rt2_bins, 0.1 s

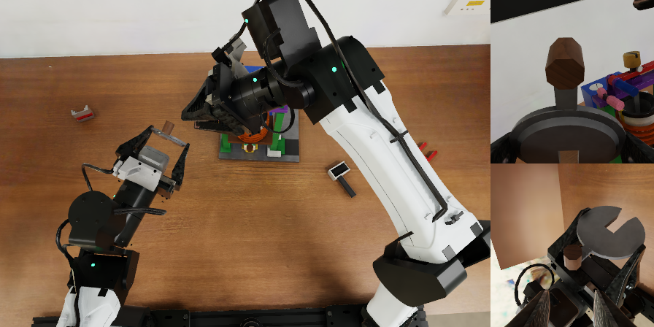R 319 98 360, -1 84 -55, -6 -55 -84, 30. L 324 159 274, 91 -42 -2, -41 -88 -24, 71. Camera 70 30 787, 37 -2 -93, -3 -100 1

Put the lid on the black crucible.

0 128 130 127 128 127 128 178 127 127 128 128 127 127 178
